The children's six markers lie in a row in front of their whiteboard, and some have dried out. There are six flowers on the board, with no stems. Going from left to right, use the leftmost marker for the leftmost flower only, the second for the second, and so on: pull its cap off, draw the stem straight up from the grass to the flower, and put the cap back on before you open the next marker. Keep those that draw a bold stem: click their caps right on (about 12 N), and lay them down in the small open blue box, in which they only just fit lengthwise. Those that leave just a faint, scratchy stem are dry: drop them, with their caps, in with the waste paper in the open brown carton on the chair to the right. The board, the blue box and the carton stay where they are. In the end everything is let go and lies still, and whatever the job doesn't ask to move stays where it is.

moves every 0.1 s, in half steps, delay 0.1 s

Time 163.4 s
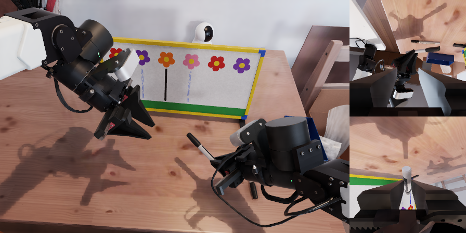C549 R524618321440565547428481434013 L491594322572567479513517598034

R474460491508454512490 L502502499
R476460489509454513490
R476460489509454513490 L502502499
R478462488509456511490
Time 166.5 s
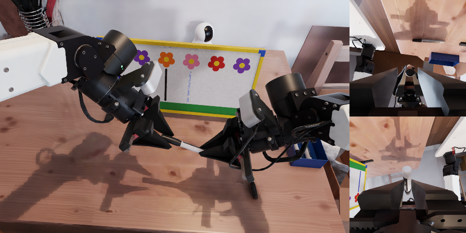C549 R515604317414550503486481403012 L500598319571567479513517598029

L504502502
L502502503500500500474
L502502503500500500474
L500502500499500498486
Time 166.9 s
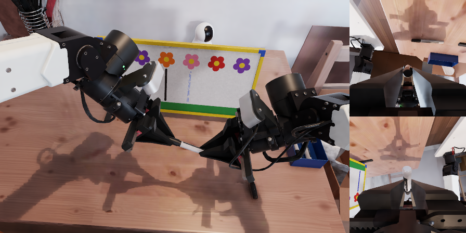C549 R515604317413550503486481403012 L501598320571567480512517598015

L500500500499500498486
L502500499499502498486
R508508502499504496490 L495500503498500501490
R515518504499506491490 L487500509499496503490
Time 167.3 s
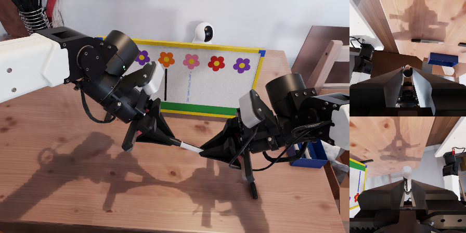C549 R515604317414550503486482403012 L501598320571567479512517598015

R519524504497508488490 L482502509503496505490
R523532506494510484490 L479504512503494508490
R526536507493512483490 L477506513503494508490
R532540508494514480490 L474506515504492509490
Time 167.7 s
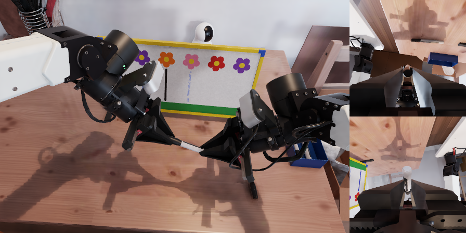C549 R515604317414550504486482403012 L501598320571567479512517598015

R534544508492514477490 L472506516504492509490
R537548509491516475490 L471506517505492511490
R543550507491516475490 L465504516504492509490
R549550506492514477490 L459500518504492509490
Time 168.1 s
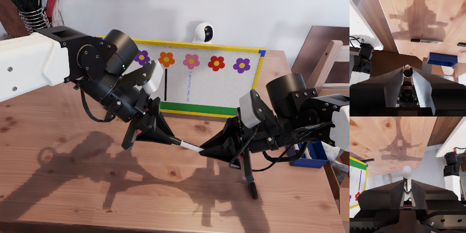C549 R515604318414550504485483403012 L501598320572567480512517598015

R557542498493510483490 L451492513502494506490
R535514484500496500490 L472480494498506497490
R512488478503488515490 L485478488497508492490
R499480477502488518490 L494482487497510492490
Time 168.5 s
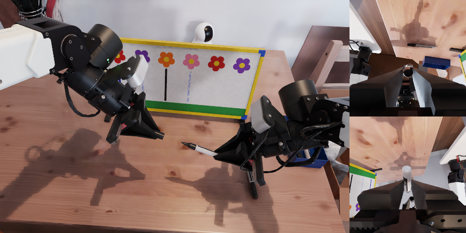C549 R523609318417555507480482404012 L493597323570569482509517598015

R501498497494506513490 L497488492498506494490
R507518517487526506490 L496492498
R511528534482538502490 L494494502
R510528541479542502490 L494494502
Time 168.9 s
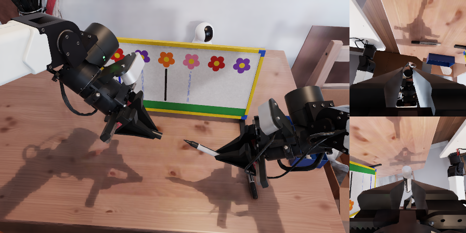C549 R524609319414549511475478406012 L493595321571567479512518598015

R512530543479544502490 L496492501
R512532543479544502490 L497492502
R514530543481544501490 L495494503
R512530543481544501490 L494494502
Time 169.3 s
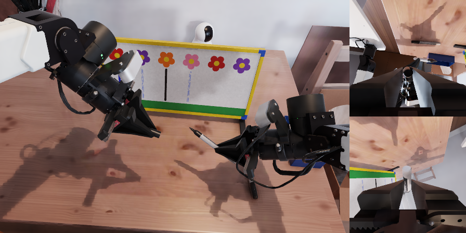C549 R526614326418550528452467418012 L492594322571567479512518598015

R512532543481544501490 L494494502
R513534544479544502490 L497494502
R517538551479544502490 L497494502
R519542557481544501490 L494494502
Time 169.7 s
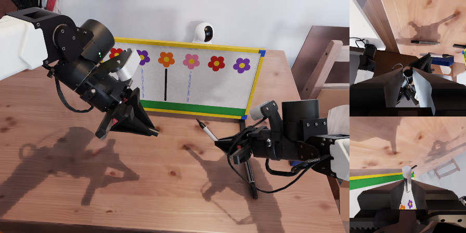C549 R527619334427553542434458438012 L491594322571567479512518598015

R513528537488530501490 L496494501
R512522536493526500490 L497496502
R511522538491526501490 L498496501
R514526539490528499490 L497496502
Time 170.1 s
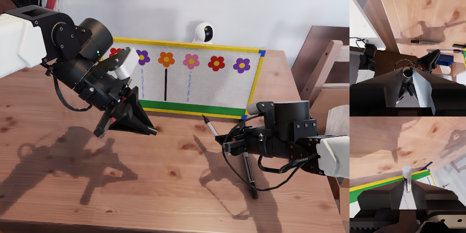C549 R530625342435557550424453455012 L490593323571567479512518598015

R509514525494518499490 L498496501
R507512522496516498490 L498496501
R506514520494516499490 L497496499
R509514521496516498490 L497496499
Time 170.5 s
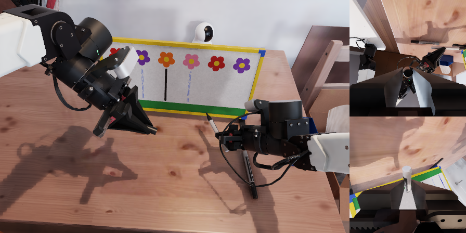C549 R531628346441559555420450467012 L490593323571567479512518598015

R509512518496514498490 L498496501
R507512517497512499490
R507510517497512499490
R506510516496512498490 L497500499
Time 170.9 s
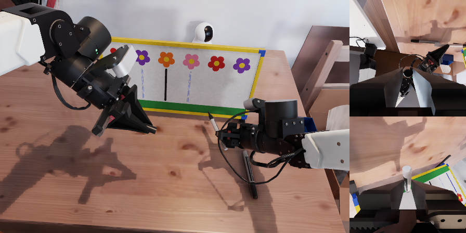C549 R532631349444561557418449474012 L490592323572567479512518598015

R507508514498510497490
R506508508499506498490
R505506504
R505502504
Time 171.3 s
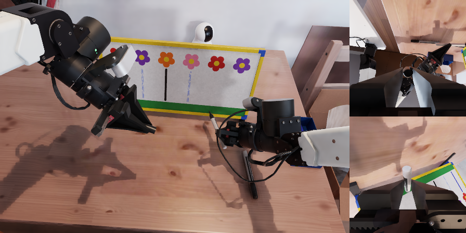C549 R532632351446562558417449478012 L490592323572567479512518598015

R505502504
R504502502
R504502502
R504502502
R504502502
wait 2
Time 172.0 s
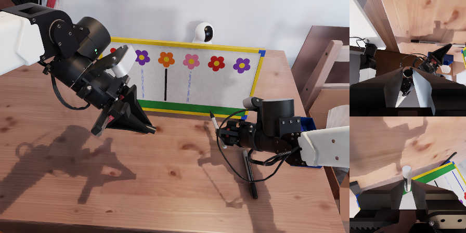C549 R532632351447562558417449478012 L490593323572567479512518598015

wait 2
R502510513
R502520525
R502516525
R499508517
R497486514
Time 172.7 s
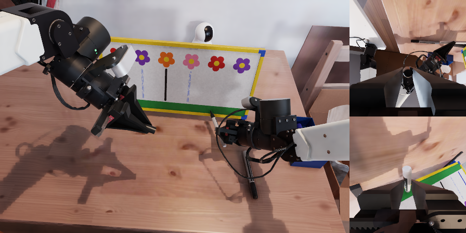C549 R533635355448563558416449480012 L490593323572567479512518598015

R498470511
R501444516
R503428519
R503448512
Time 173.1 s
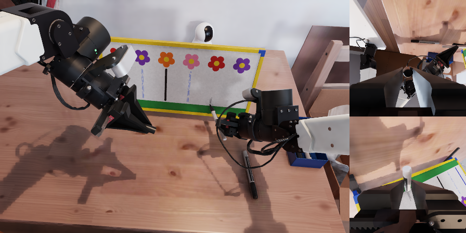C549 R533629357447562558417448479012 L490593323572567479512518598015

R503450512
R506440516
R504448514
R504448514
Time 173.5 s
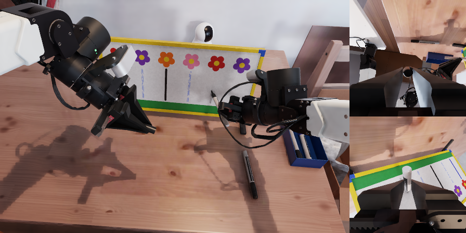C549 R532618359446562558417448479012 L490593323572567479512518598015

R506440516
R506448513
R506450513
R506446516
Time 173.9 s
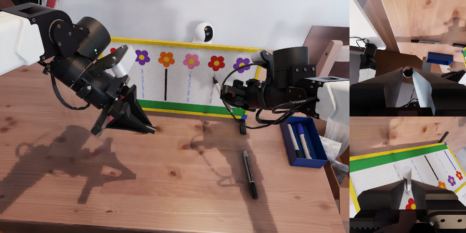C549 R533608362446562558417448479012 L490593323572567479512518598015

R505448504
R504460492
R498482461503494498490 L502502499
R490494435503486498490 L504502499
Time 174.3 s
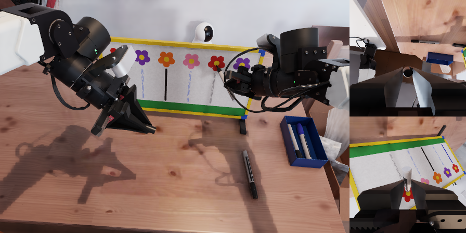C549 R534600361448561559417449479012 L490593323572567479512518598015

R487500444503486498490 L504502499
R484504451509476499490 L506504498
R482512445513466498490 L508504497
R480514437516460499490 L511504498
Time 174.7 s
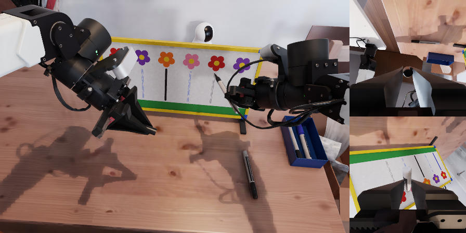C549 R532599351442560556419451468012 L490593322572566479513518598015

R481510436519458499490 L509504499
R480508437519456499490 L508506497
R480510437519456497490 L508506497
R483510442518456498490 L509506499
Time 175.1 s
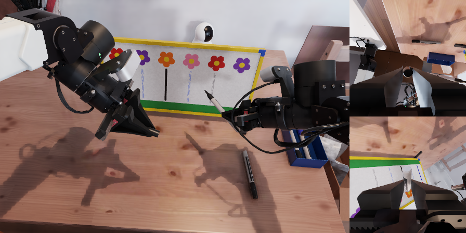C549 R529602339430555546430456444012 L492594322572566478513518598015

R486510447518458498490 L507506500
R486508450518458498490 L507506500
R485508448516456499490 L509506499
R486508447517456501490 L509504499
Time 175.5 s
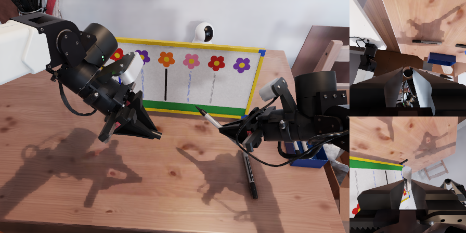C549 R527604330421552533445465424012 L493595321572566478513518597015

R486510447517456501490 L507504500
R487508451514458500490 L508506502
R490506456512464499490 L508506502
R490500463511470502490 L506506501
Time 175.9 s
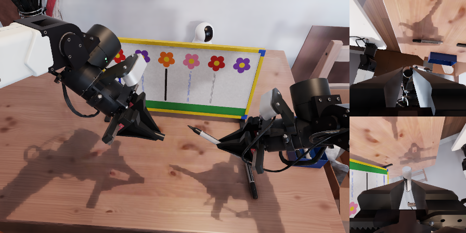C549 R525606322416551517466474410012 L494595321572566478513518597015

R492498474507482503490 L502506503
R489496481504486502490 L502504503
R483494482502486503490 L504504502
R482494481502486503490 L504506502
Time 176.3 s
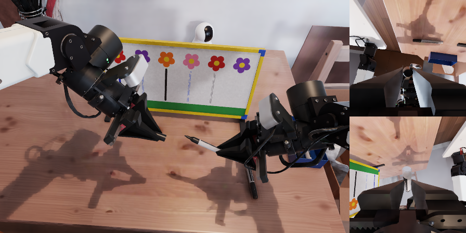C549 R524607319415551511476479405012 L495595320572566478513518597015

R482492481502486503490 L504504502
R483492482502486503490 L503504501
R484492484501488504490 L503504501
R488494486501492504490 L501504502
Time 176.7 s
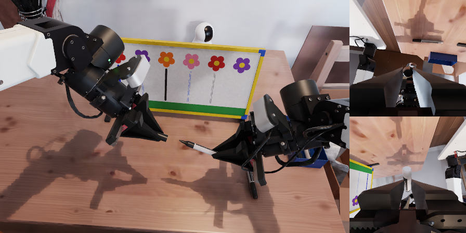C549 R522606317415552506482482403012 L495595320572566478513518598015

R493494490498494504490 L499504503
R494494492 L499504503
R496494491 L499504503
R496494491
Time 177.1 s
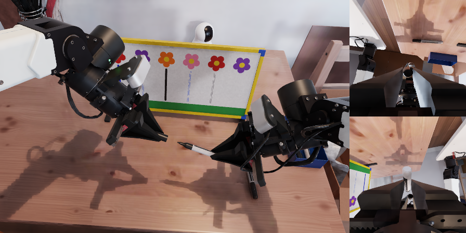C549 R521607317414552505484483403012 L495596320572566479513518598015

R494494492
R497494495
R498496497
hold
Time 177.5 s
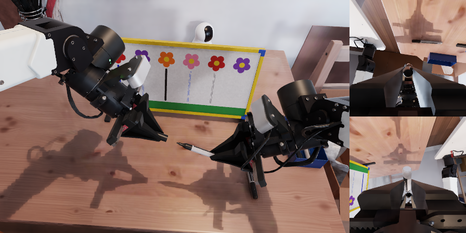C549 R520606316414550503485481403012 L495596321572567479512518598015

hold
hold
R497498499 L503502498
R496498501 L506504498
R489496502 L509506499
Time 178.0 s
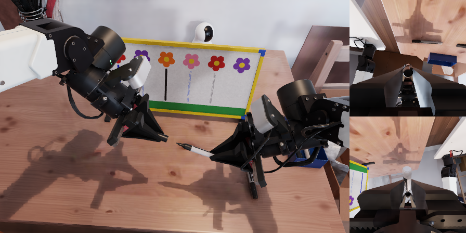C549 R520606316413550503486481403012 L496596320571567479513518598015

R486494504 L512506499
R486494507 L515506497
R488496508 L515504497
R491498504 L510502501
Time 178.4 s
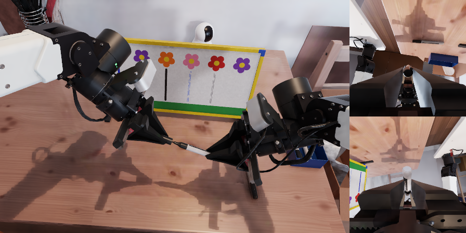C549 R518605316413550503487482403012 L498597320571567478513518598015

R491498504 L510504501
R487496506 L513504498
R491496504 L509502499
R495496503
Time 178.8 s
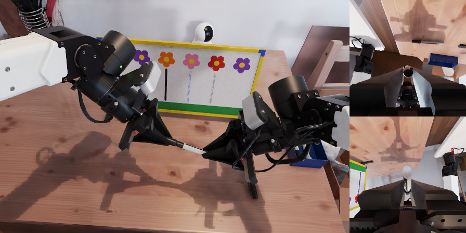C549 R516604316414550503486480403013 L500598320571567479512518598015

R497498502
hold
hold
hold
R488488501503498505490 L510500493501504497490
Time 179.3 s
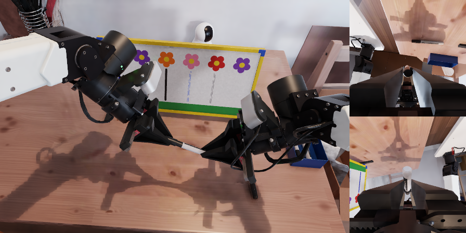C549 R516604317414550503485480403013 L500598320571567479512518598015

R478478500504496509490 L521500488499506496490
R476472497506492513490 L522498486498506494490
R473464496508490519490 L526496481494508492490
R467456493508488523490 L528494477495510489490
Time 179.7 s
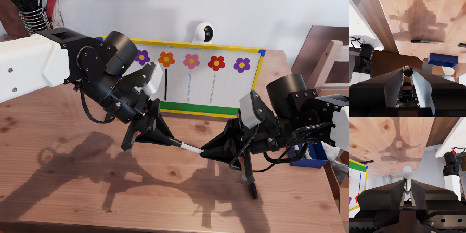C549 R515604317414551503485481403013 L501599320571567479512517598015

R463448491509484528490 L533492473495510489490
R466450492508484526490 L530490473495510489490
R467450491509484528490 L529488476495510489490
R477460494506488520490 L523490480496508491490
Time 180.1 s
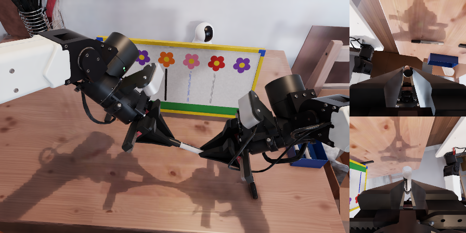C549 R515604317414551503485480403013 L501599320571567479512517598015

R483472497506492513490 L516492484498506494490
R483472497504492514490 L516492484498506494490
R490480499504496509490 L511492491498504497490
R496488501504498507490 L506494494498502497490
R501494502502500503490 L502496496499500498490
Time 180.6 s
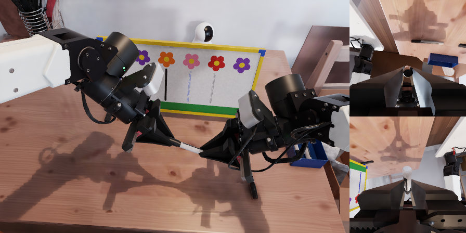C549 R515604317414551503485481403013 L501599320571567479512517598015

R502498503 L499498498
R504502502500500500490 L494498499500500500490
R508506502501502497490 L493498500501498502490
R511510502499504496490 L491498504
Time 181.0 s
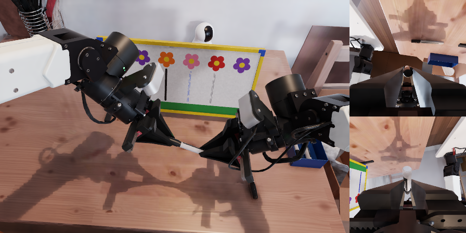C549 R515604317414551503485481403013 L501599320571567479512517598015

R515514504498504494490 L487498506501496504490
R514514503498504494490 L487498506
R514514503498504494490 L486500504
R513514506498504494490 L488500503
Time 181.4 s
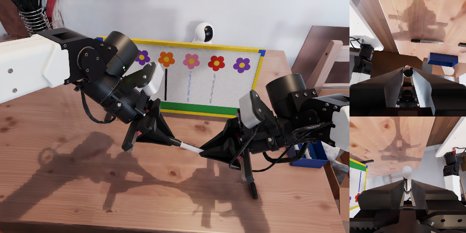C549 R515604317414550504485481403013 L501598320571567480512517598015

R514516503497504492490 L488500503
R514516503497504492490 L489500505
R513514506500506493490 L489500505
R512512504498504494490 L489500502
R512512504498504494490 L489502502
R511514502498504494490 L489502502
R511514502497504492490 L491502501
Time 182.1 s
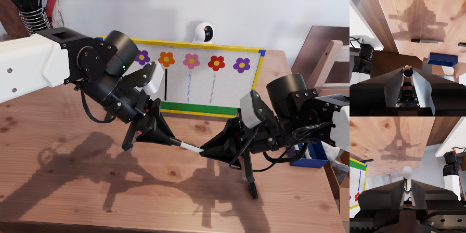C549 R515604317413550503486482403012 L501598320571567480512517598015

R509514503497504492490 L491502501
R511514502497504492490 L491502501
R512514504497506492490 L489502502
R512514504497506492490 L491502501
R512514504497506492490 L491502501
R511514505497506492490 L491502501
R504506502499502498490 L498502497498500501490
R496496501501500502490 L506502494497502499490
R496496501 L504502495497502499516
L501502497497500499516
L501502497497500499512
R492494496 L506500498
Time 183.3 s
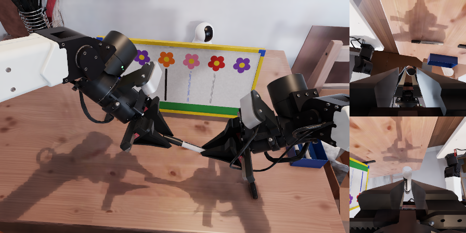C549 R516604318414552505484483403012 L500598320571567479511518598028

R492494496 L508498497
R492494496 L509498499
R495494496 L508500497
R516504494 L491494501501502497505
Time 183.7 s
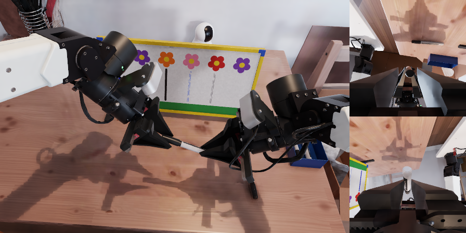C549 R515604317414550504485482403013 L500599320571567479512518598029

R536512493 L474488505501502497505
R559514499495510496490 L467486505501498497500
R569510507493518493490 L472484502502496496500
R570508511492522491490 L478486500
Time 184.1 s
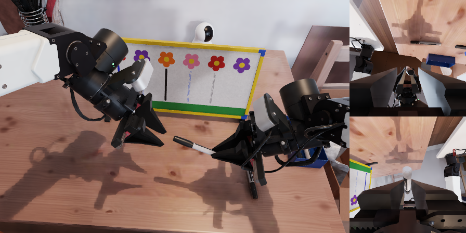C549 R523605317414551507481480404013 L496597321572567481511517598033

R574510513489522488490 L478490503501496497500
R577512514489524488490 L477490501501494497500
R572510514491524487490 L477488501502494496500
R572508514491524487490 L478488503502494496500
